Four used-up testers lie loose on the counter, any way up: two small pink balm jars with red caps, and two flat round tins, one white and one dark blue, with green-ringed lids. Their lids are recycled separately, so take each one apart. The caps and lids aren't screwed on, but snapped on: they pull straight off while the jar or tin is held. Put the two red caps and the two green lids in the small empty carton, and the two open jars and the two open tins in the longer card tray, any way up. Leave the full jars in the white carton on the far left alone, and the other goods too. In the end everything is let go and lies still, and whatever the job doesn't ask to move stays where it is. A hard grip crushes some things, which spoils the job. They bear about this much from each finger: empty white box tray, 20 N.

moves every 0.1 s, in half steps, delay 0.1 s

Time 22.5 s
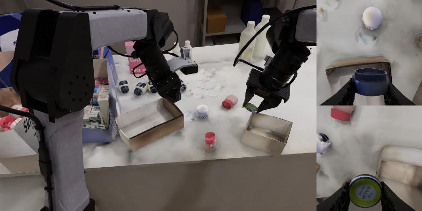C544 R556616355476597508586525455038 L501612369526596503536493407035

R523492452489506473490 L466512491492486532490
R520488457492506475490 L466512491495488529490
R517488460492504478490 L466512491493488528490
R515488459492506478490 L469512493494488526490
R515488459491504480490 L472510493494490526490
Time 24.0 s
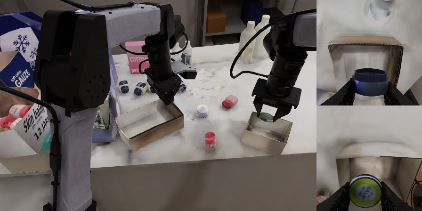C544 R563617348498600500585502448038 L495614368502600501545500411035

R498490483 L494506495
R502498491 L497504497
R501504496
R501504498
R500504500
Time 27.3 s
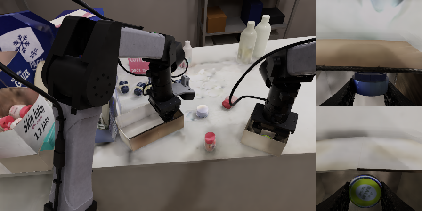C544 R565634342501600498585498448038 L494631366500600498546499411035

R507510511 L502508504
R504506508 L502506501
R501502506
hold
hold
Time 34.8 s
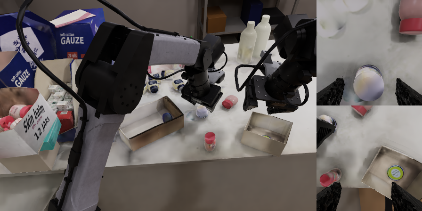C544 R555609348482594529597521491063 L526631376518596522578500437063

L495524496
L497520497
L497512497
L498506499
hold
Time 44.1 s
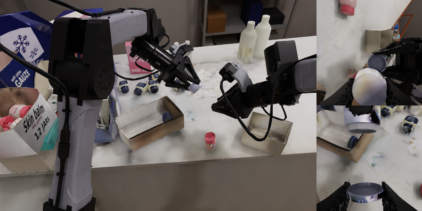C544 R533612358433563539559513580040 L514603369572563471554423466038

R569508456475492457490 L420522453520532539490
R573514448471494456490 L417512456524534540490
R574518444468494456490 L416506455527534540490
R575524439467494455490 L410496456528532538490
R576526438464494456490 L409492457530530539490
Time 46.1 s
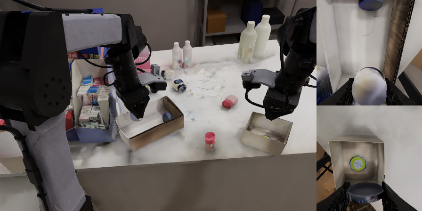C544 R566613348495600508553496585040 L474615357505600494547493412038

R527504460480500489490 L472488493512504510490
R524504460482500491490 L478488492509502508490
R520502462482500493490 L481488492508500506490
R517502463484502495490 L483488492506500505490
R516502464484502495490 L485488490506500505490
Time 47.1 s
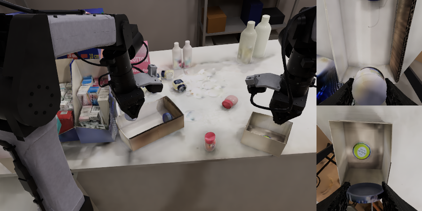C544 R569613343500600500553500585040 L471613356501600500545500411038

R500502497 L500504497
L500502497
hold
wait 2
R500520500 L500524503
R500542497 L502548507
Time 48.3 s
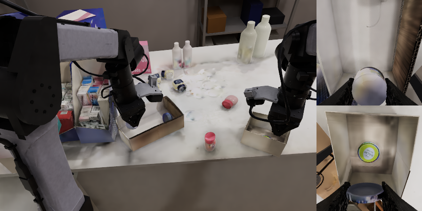C544 R569622340500600496553504585040 L470622356501600500545500411038

R501530511508500499490 L504540508
R501532508506500499490 L502540504
R501530508 L500542503
R499530507 L500540503
R501530506 L500538503
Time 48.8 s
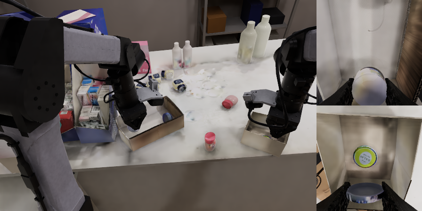C544 R570625341500600497553502585040 L471626357501600502545501411038

R499530504 L500538500
R499526504 L500532500
R499520504 L500528500
R499516504 L500524500
R499514504 L498522499
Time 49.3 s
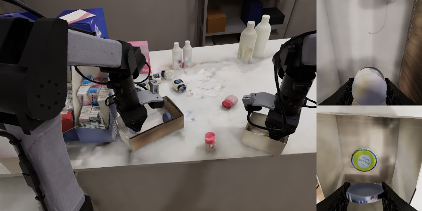C544 R570628342500600498553502585040 L471628357502600502545501411038

R500514503 L500522497495500503490
R499514502 L498522496493500502490
R499512502 L498518496
R499508504 L500510497
R499502504
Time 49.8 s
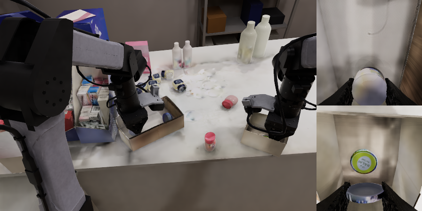C544 R570629342500600499553501585040 L471631357501600500545499411038

hold
hold
hold
hold
R498500499500500500514 L500500500500500500514
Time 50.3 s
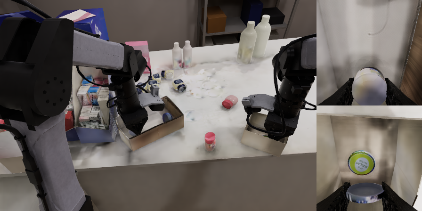C544 R570629342500600500553500585040 L471631357501600500545499411038

R498500499500500500509 L500500500500500500510
R498500499500500500506 L500500500500500500506
hold
hold
hold
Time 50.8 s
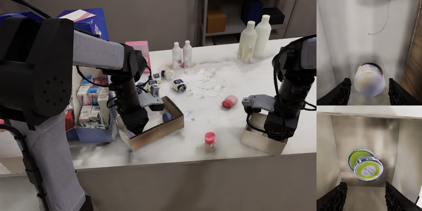C544 R570630342500600499553501585049 L471631357501600500545499411047

hold
R500468500 L500490500
R498438499 L500480500
R498410499 L500472497
R500410500 L500470497
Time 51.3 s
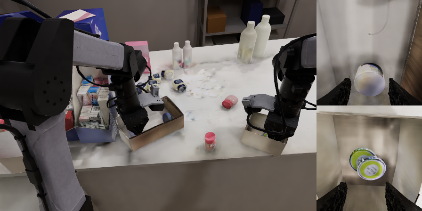C544 R570627342500600498553501585049 L471631357501600499545499411047

R484402495501502498500 L500460500
R469400485498506499500 L500452503
R459394485498510499500 L502442507
R436412484500512500500 L502438504
R421434483498514499500 L500436503
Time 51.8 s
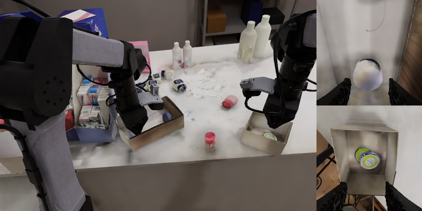C544 R564613344500600501554499584049 L470628356500600497545498411047

R413454481497516500500 L502434501
R436462484498516499500 L500440503506500499500
R438464491501518498511 L500438503506500499500
R433468494501520498511 L502438501506500499500
R420468497503520500506 L502434501507500498500
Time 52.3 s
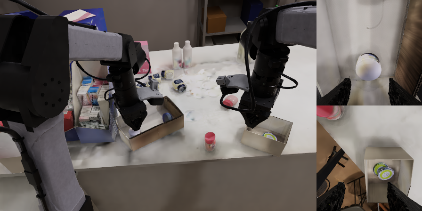C544 R549611342500600499558501581059 L470624356499600497545497411047

R436472497501516498500 L502438501507500498500
R437480495498518499500 L503438500507500498500
R434488496498520499500 L502436501507500498500
R426494497496520499500 L502436501507500498500
R435494494496516499500 L502438501507500498500
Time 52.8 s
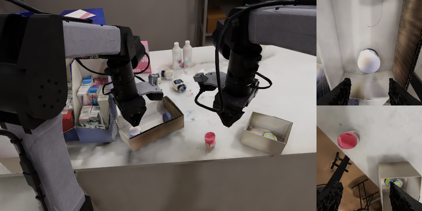C544 R534610342500600501563499578060 L470619357500600497545498411047

R457506499498516499500 L501440498506500499505
R476514498498516499500 L501444498506500499505
R480522499498512499500 L501446498507500498500
R482528501498510499500 L501448498507500498500
R482530501500506500500 L503450500507500498500
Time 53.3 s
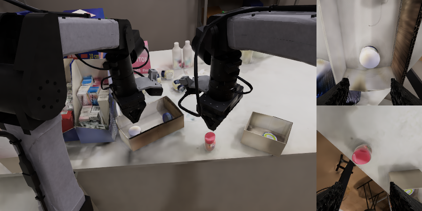C544 R528612342500600499567500574060 L470616357499600497545497411051

R485526503 L502450501507500498500
R485522506 L502452501507500498500
R485520506503506500500 L503452500507500498500
R483520505 L503454500507500498500
R485520503 L503454500507500498500
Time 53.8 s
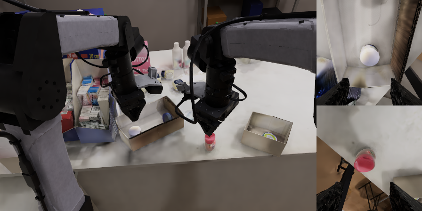C544 R526616341500600499569500573060 L470614357499600497545497411051

R489514504 L503456500507500498500
R492510504 L503458500507500498500
R495506503 L503460500507502498500
R495506503 L503460500507502498500
R496506502 L503464500507500498500
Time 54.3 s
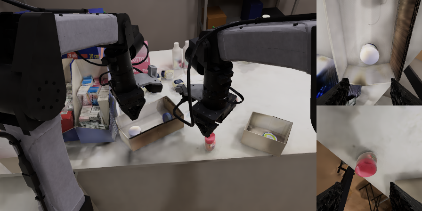C544 R525617342500600500569500572060 L470612357500600498545498411051

R496504502 L501476498
R497502500 L500492497
hold
L500504500
L502504501
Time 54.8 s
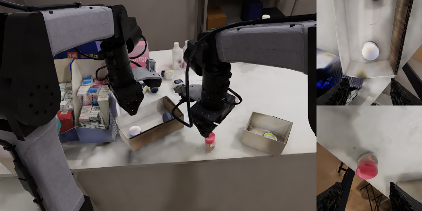C544 R525618342500600500570500571060 L470608357500600500545500411051

L502504501
L500504503
L499504502
L500504503
L502504501
L502504501
L500504503
R500510500500488500500 L499504502
R500522500500474500500 L500504503
R500532500500464500500
R500534500500456500500
R497524503500466500500
R498520506502474501500
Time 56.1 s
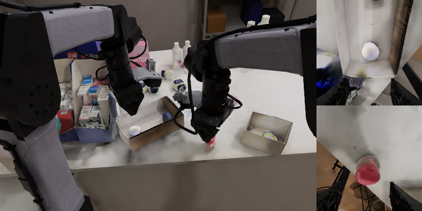C544 R525623341501600499558501581060 L470608357500600500545500411051

R498518506502480501500
R500520503502484501500
R500522500500486500500
R502522501500488500500
R500520503500488500500
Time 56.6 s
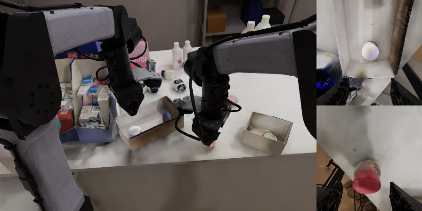C544 R525626342501600499552500585060 L470609357500600499545499411051

R500516503502490501500
R500510503502492501500
R499506502502494501500
hold
hold
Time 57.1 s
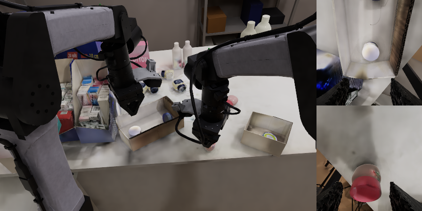C544 R525628342500600500551500586060 L470609357500600500545500411051

hold
hold
R501500498498496499463
R501500498500498500463
R500500500500498500480
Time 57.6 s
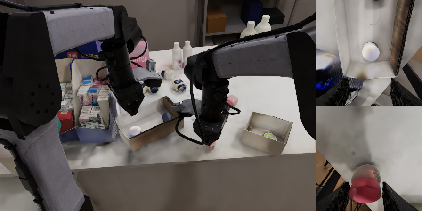C544 R525629342500600500549500587034 L470609357500600500545500411051

R500500500500500500489
R500500500500500500489
R500500500500500500489
R501476498496506505490 L515500497502506491500
R501452498494512511490 L529500495502512481500
R500446500489524520490 L542500493504518473500
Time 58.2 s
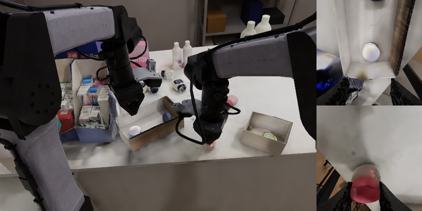C544 R524628342500600499549501587034 L471609358501600501545500411051

R497442500487534528490 L553500486503522464500
R503446500484542533490 L559498481504524460500
R501448496481544536490 L562490481507524457500
R494444498483544537490 L565484483508524455500
R490442500483546540490 L567480484509524453500
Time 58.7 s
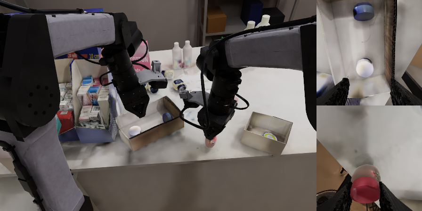C544 R526624342483598493563516576034 L478611357518598501535494406051

R489442501483546540490 L568482483509526453500
R492438504483546540490 L568480483509526453500
R491436505485546541490 L568478483509526453500
R489434507485546541490 L571476482509526453500
R489434507485546541490 L570476480508526452500
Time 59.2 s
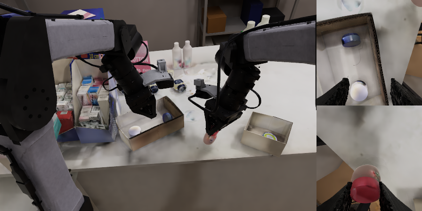C544 R526621343462592490575537555034 L487612356537593500522491403051

R489432507485546541490 L570474480509528451500
R491432508485546541490 L572474478509528451500
R492434507486546543490 L572476478509528451500
R492434507486546543490 L573476477509528451500
R492434509488546544490 L573478477509528451500
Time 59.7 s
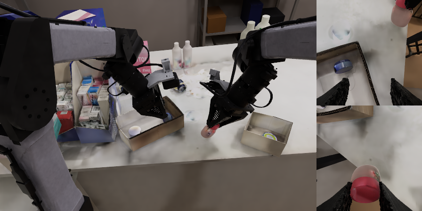C544 R526617344443582492577556530034 L496611355556583497509491401051

R492432517490544544490 L571480475508528452500
R494432521492544545490 L568482476506528451500
R492438519497534536490 L553486479503522461500
R492438519499532533490 L549492478500522464500
R492438519501530531490 L547492476502520466500
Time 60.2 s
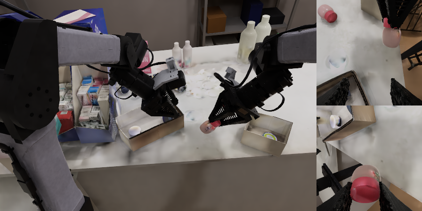C544 R526614345429570499570571508034 L505610354570571494497495400051

R495440519499530530490 L547494474501520467500
R498444519503524525490 L539494475500516472500
R499446520504520524490 L534494476499516473500
R499446517504520524490 L532496477499516473500
R500444516503522525490 L533498475499516473500
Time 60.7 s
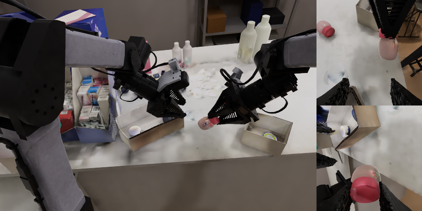C544 R526612346423564505563577495034 L509610354576564491490498400051

R500442516503522525490 L533500472499518473500
R501442518504520524490 L531496474499516473500
R501444518506516521490 L526494474498514478500
R502450514507510516490 L520492475497512482500
R501452511510508513490 L516492477497510485500
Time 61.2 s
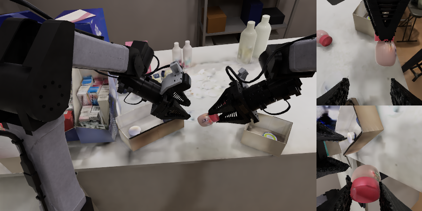C544 R526611347420559510557581487034 L512611353580559488486500401051

R500452510510506513490 L514492476497510485500
R501454508510506510490 L513492477496508486500
R501460508508504509490 L512494476496508486500
R501474506505502507490 L510494478496508489500
R499490504 L507494485496506492500
